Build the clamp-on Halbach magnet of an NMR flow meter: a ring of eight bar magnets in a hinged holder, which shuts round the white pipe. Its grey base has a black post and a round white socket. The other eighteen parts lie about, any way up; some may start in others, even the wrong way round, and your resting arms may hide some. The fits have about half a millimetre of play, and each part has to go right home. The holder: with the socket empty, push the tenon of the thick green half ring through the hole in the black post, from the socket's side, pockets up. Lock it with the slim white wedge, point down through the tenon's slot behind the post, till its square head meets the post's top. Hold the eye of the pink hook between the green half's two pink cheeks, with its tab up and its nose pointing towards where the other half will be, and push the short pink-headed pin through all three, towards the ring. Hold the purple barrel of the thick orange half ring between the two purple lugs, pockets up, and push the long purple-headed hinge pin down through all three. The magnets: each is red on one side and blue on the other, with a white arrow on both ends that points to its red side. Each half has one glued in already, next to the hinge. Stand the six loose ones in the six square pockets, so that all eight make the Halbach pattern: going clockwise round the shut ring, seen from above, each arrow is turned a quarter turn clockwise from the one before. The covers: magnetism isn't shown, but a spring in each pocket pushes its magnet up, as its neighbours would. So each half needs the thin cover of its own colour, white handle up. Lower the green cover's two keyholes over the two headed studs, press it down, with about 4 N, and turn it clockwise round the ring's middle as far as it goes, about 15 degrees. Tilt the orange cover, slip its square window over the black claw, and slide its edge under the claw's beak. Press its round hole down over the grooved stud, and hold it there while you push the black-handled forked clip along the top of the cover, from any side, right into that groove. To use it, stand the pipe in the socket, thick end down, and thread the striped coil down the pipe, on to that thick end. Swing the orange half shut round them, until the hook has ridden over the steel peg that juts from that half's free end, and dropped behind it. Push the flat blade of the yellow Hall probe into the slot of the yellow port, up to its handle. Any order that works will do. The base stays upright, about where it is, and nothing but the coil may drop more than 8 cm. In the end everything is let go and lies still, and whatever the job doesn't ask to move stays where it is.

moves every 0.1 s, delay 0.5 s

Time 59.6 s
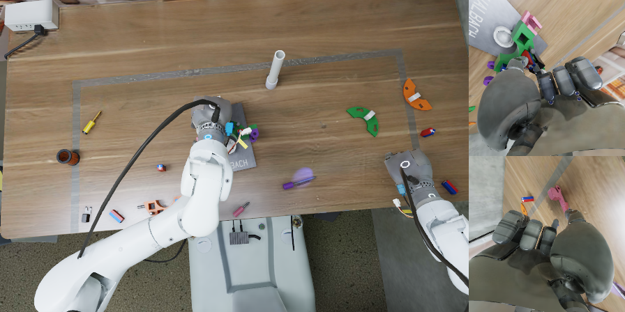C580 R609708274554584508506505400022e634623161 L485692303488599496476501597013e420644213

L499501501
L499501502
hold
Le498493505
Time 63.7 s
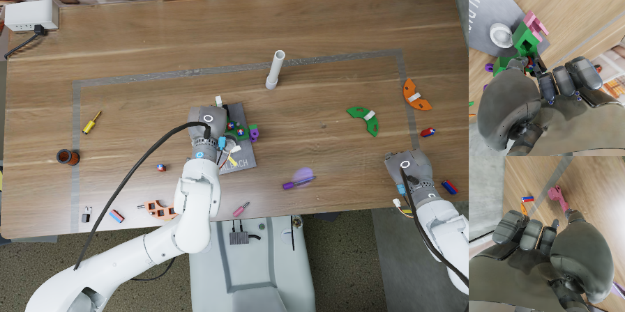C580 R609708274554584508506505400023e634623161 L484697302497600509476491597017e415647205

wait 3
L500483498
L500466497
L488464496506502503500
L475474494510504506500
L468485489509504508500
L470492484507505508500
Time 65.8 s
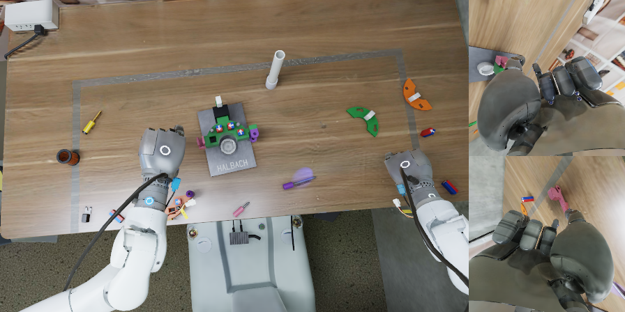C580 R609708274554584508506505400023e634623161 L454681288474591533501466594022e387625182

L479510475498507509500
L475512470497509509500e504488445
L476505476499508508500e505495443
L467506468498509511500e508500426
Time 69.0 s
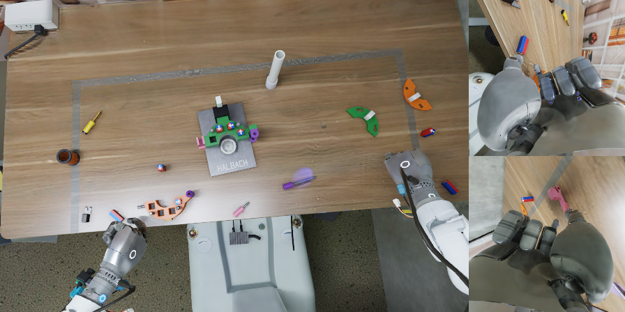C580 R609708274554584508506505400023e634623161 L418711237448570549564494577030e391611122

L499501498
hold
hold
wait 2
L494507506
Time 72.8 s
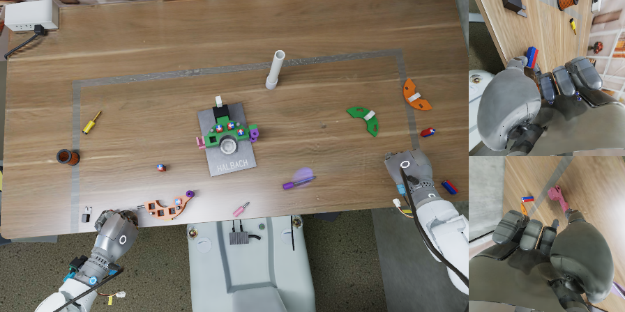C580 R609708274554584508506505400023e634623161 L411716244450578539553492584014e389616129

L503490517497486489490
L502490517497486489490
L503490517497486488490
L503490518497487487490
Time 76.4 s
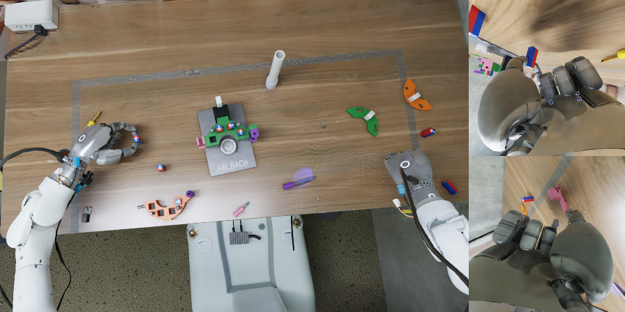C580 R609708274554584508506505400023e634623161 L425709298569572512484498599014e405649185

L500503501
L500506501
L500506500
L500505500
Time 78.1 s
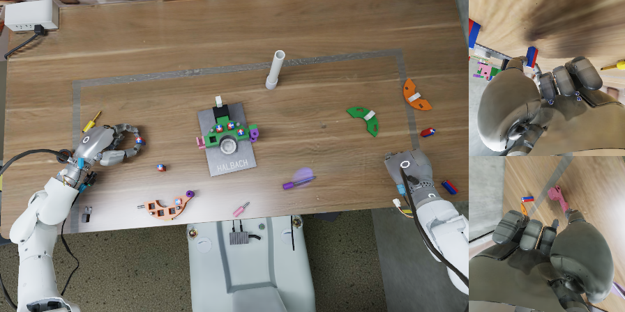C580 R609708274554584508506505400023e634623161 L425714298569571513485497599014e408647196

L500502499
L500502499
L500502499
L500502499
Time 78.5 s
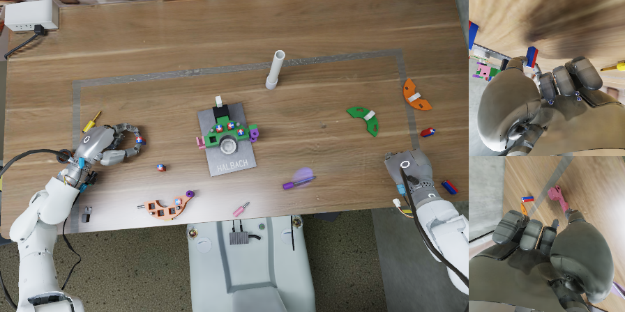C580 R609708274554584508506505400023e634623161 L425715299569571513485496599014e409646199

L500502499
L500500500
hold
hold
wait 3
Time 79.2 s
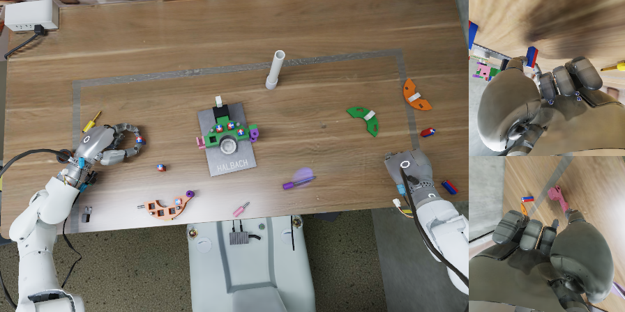C580 R609708274554584508506505400023e634623161 L425715299569571513485496599014e410646200

L499500499500500500522
L499500499500500500522
L499500499500500500515
hold
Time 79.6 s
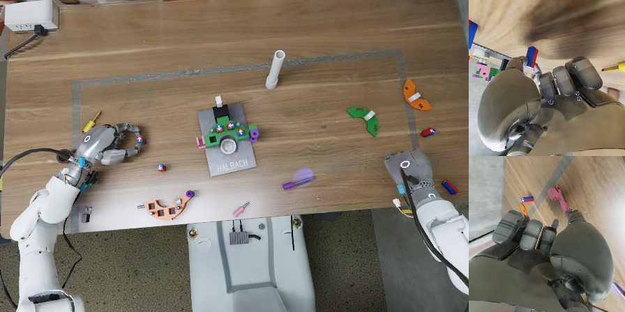C580 R609708274554584508506505400023e634623161 L425715299570571513485497599014e410646200

hold
hold
hold
hold
hold
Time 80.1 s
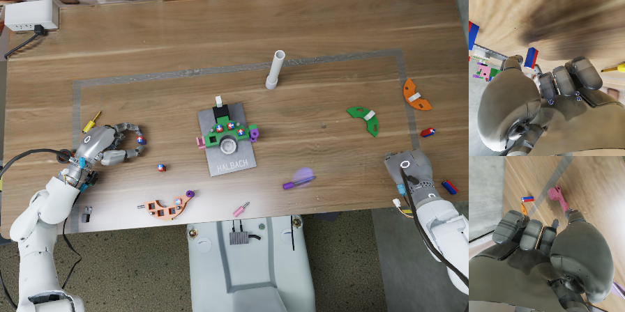C580 R609708274554584508506505400023e634623161 L425715299569571513485497599030e408646197

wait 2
L491488499500500503500
L482475497500500506500
L490473495500501512500
L504479497498501517500
L514485497498502519500
L515487497498502520500
L513492498498501519500
L513493498498501519500
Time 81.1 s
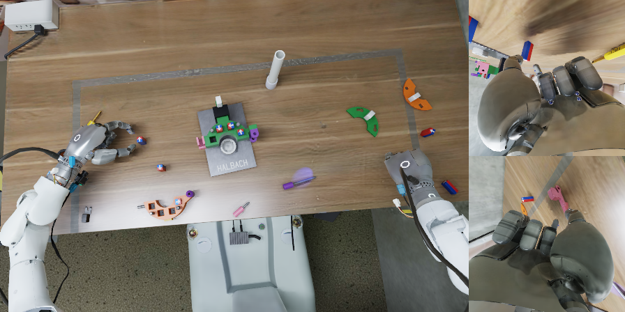C580 R609708274554584508506505400023e634623161 L419709299563577513484497599030e403646186

L513495498498501519500
L513495499498501518500
L514497500498501518500
L514499499498501518500
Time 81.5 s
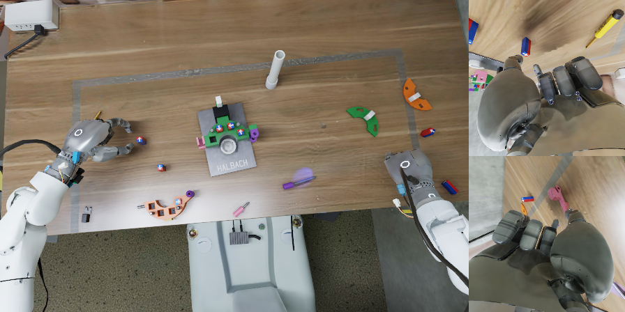C580 R609708274554584508506505400023e634623161 L421705299539592510485496599030e397644173

L515498500498501518500
L515498500497501518500
L516498500497501518500
L517498501498501517500
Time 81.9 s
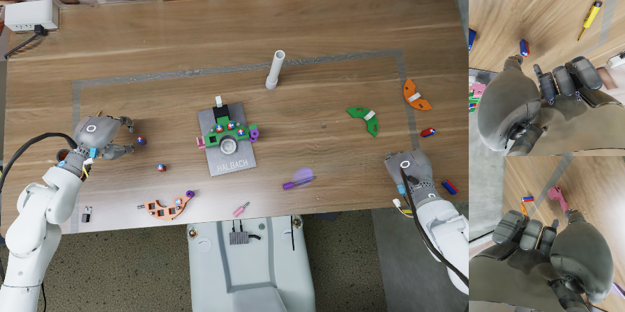C580 R609708274554584508506505400023e634623161 L423704298515599507486495599030e395642171

L518500500498502517500
L517501500497501517500
L517501500497501517500
L517501500497501517500
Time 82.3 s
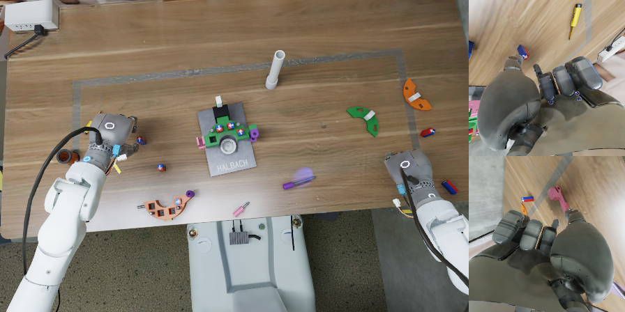C580 R609708274554584508506505400023e634623161 L425704298483598503487495599030e396643175

L515501499498501510500
L511502500
L503501500
hold
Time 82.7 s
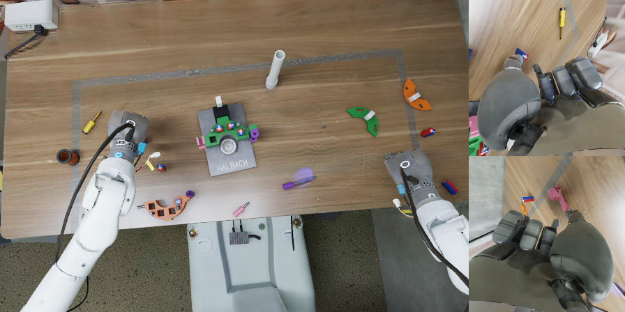C580 R609708274554584508506505400023e634623161 L428703299457590500488494599030e400646182

L502501500
L502501500
hold
hold
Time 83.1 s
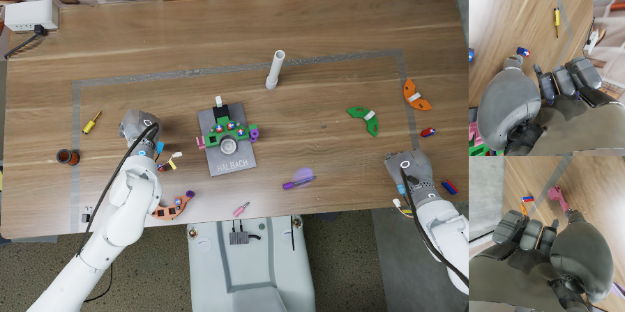C580 R609708274554584508506505400023e634623161 L431704298449586499489495599030e403648186

hold
hold
L496509501
L493516502500499500500
L492518500499498500500
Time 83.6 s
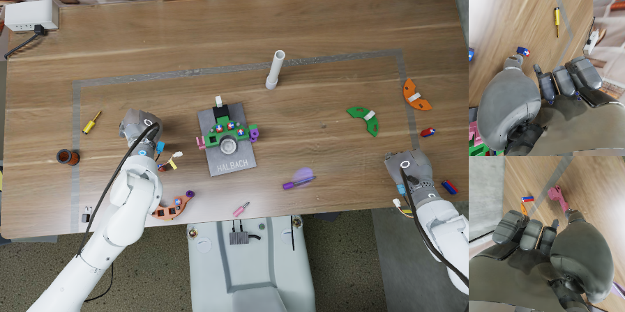C580 R609708274554584508506505400023e634623161 L431704298449586499489495599030e404648186

L494517499
L495513500
L495511499
L497509499
L497508499
L497508499
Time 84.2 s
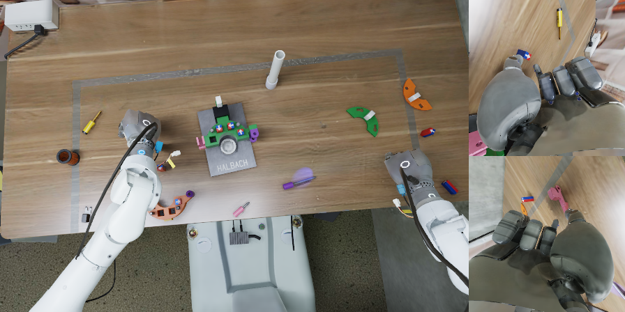C580 R609708274554584508506505400023e634623161 L429709299449586498488495599030e404649186

L496508499
L496508498
L498506498500499500468
L499503498500499500468
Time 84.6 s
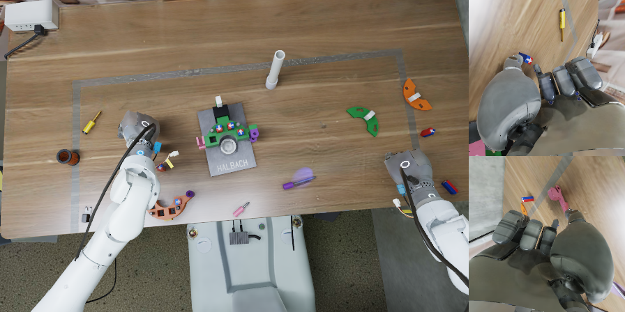C580 R609708274554584508506505400023e634623161 L427712300449586498488495599030e405649185

L500502499500500500488
L500501499499500500488
L500501499499500500488
hold
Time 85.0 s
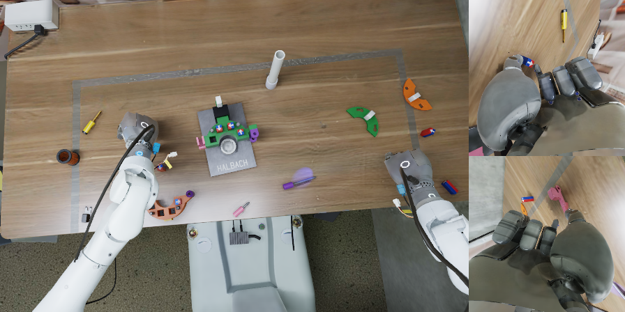C580 R609708274554584508506505400023e634623161 L425715299449586498487495599015e405650185

hold
hold
hold
L506488497500502500490
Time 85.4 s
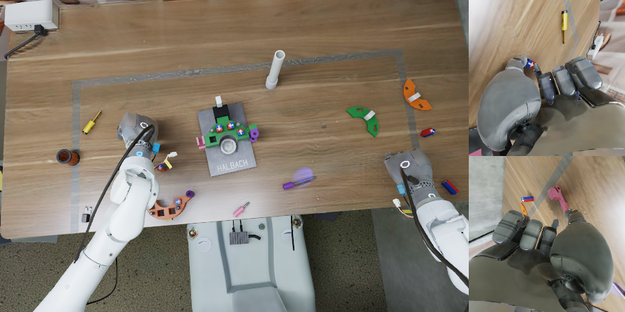C580 R609708274554584508506505400023e634623161 L425715300449586498487495599015e405650185

L511475494501505501490
L521472492503509502490
L527476489503512503490
L531483485502514503490
L531484485503514503490
L531484485503514503490
L531485485502514503490
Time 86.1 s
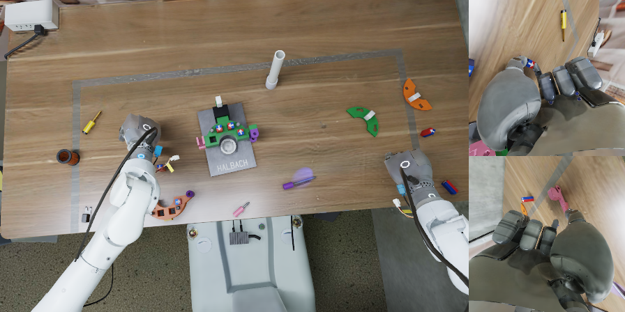C580 R609708274554584508506505400023e634623161 L430709297448586501493494600015e402648183

L532484486503514503490
L532483486503514503490
L531485485502514503490
L531485487502515503490
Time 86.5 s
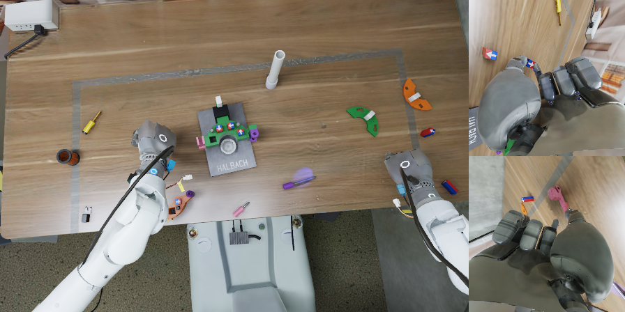C580 R609708274554584508506505400023e634623161 L441703291446583513512492599015e399645180

L532483488502516503490
L527485491502513502490
L526484494501515502490
L528484495500518502490
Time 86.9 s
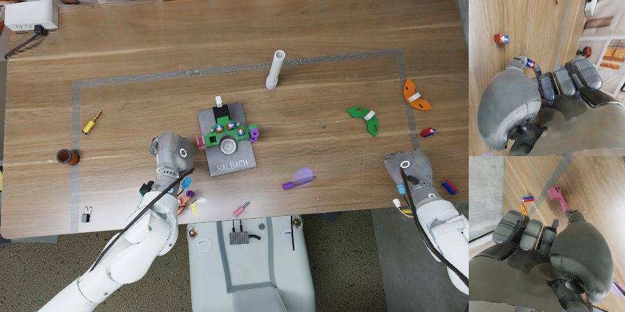C580 R609708274554584508506505400023e634623161 L453698285446580525531491595015e397643178

L527481501499520502490
L524482505498520502490
L516484513497519501490
L511487518496518501490
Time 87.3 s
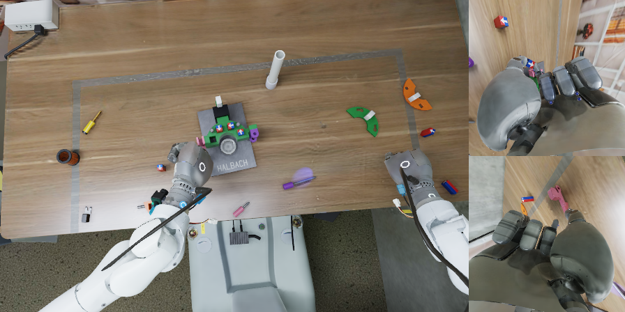C580 R609708274554584508506505400023e634623161 L463694280449579535547491588015e395641179

L506488523495518501490
L505489525493518500490
L503490527493517500490
L503490528493516501490
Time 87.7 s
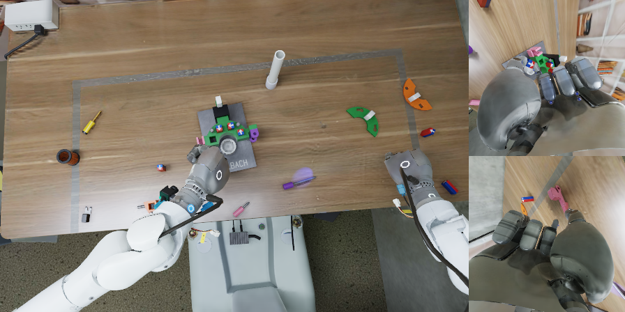C580 R609708274554584508506505400023e634623161 L475689279461581545573497568015e394635186

L504492525492516500490
L503493523493514500490
L500495519495510500490
L501500512498506500490
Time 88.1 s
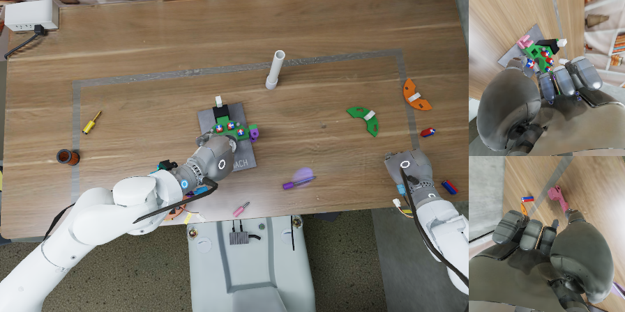C580 R609708274554584508506505400023e634623161 L478687286473585545588503547015e397630199

L501504507499503500490e502488510
L501507503e500488507
L499506504499502501490
L498507504
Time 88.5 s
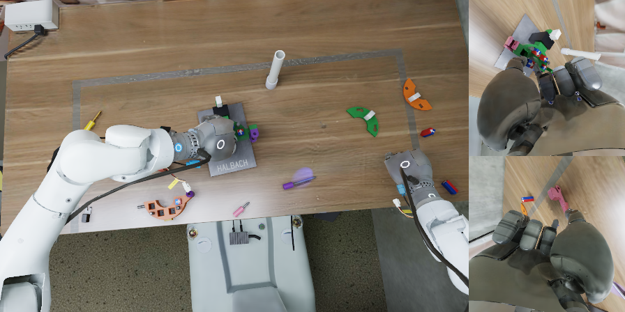C580 R609708274554584508506505400023e634623161 L480685293482590540596507527015e404625213

L501506504499502500490
L502503503
L501500502e499493503
L500498501e497493501
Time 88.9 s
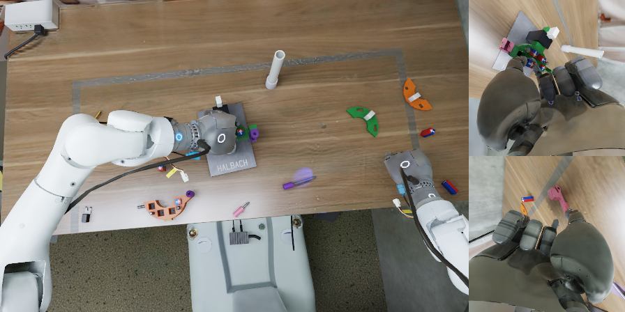C580 R609708274554584508506505400023e634623161 L480688295483590539597508524015e406622218

L498499502
hold
L500498501
L501498501
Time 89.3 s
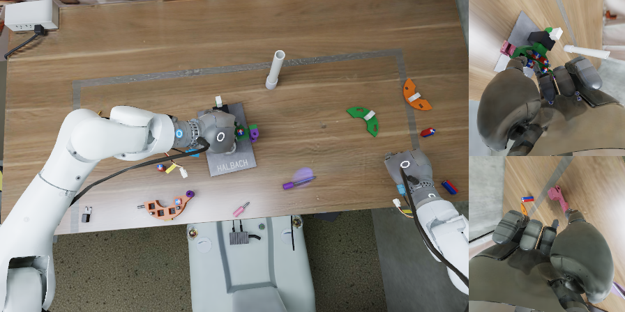C580 R609708274554584508506505400023e634623161 L481690295484591538597508522015e407621219

L500498501
hold
hold
hold
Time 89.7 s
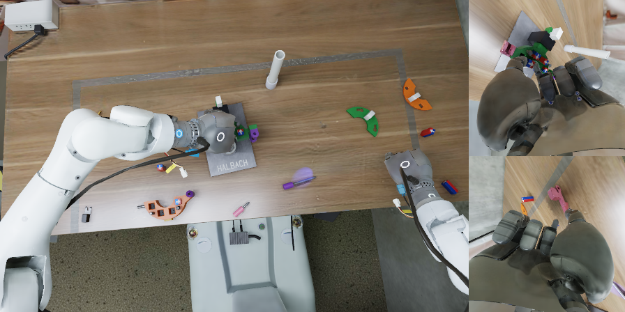C580 R609708274554584508506505400023e634623161 L480690295484591539597508522015e407620219

hold
L500501501
L499503501501501499490
L499504501
L498505499
L500505498
L500505499
L499506499e498494501
L499505499e497493501
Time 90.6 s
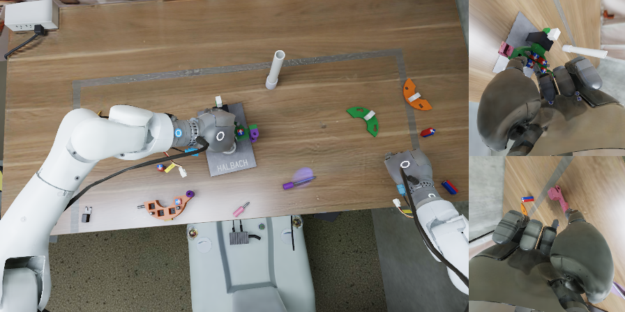C580 R609708274554584508506505400023e634623161 L480689296485590540597507521015e406620219

L497504500
L499503501
L499502502
L499502502
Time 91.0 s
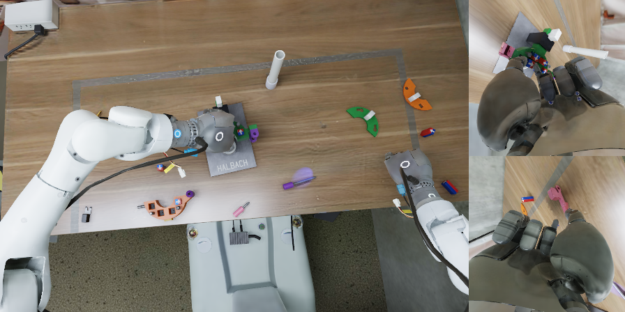C580 R609708274554584508506505400023e634623161 L481691296486590540598506521015e406620219

L500502501
L501502500
L501502499
L502502499
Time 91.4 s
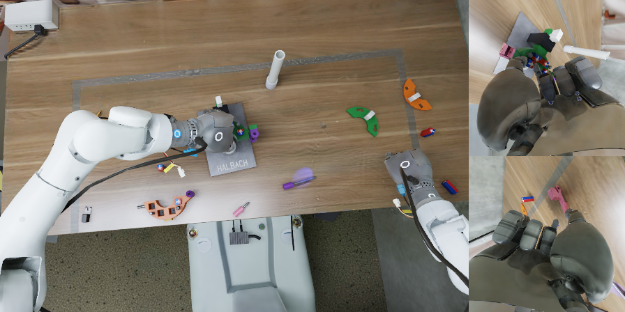C580 R609708274554584508506505400023e634623161 L480691297485590540598506521015e406618219

L502502499
L502503499
L501503499
L500503498e498496500
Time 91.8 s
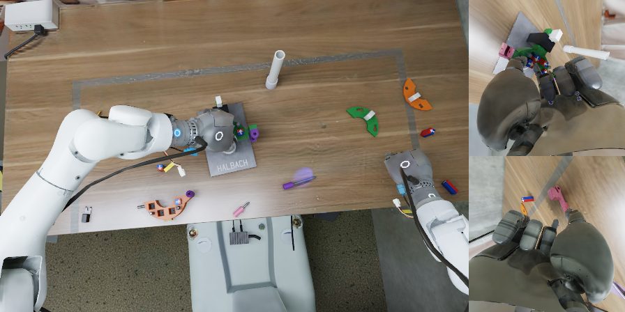C580 R609708274554584508506505400023e634623161 L480691297485591540598506521015e406618219

L499504498e498495500
L498505498
L498504498
L498504498
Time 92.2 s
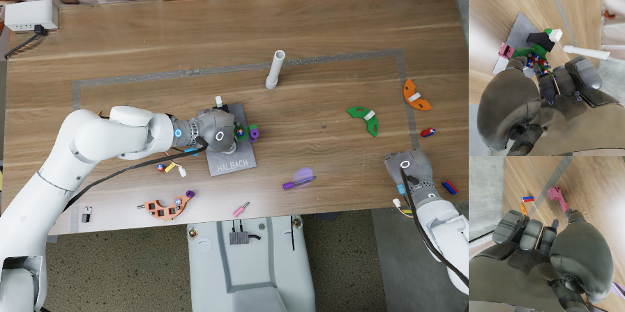C580 R609708274554584508506505400023e634623161 L480691297485590540597507521015e406618219

L499504498
L499504499
L499502499
L499502499
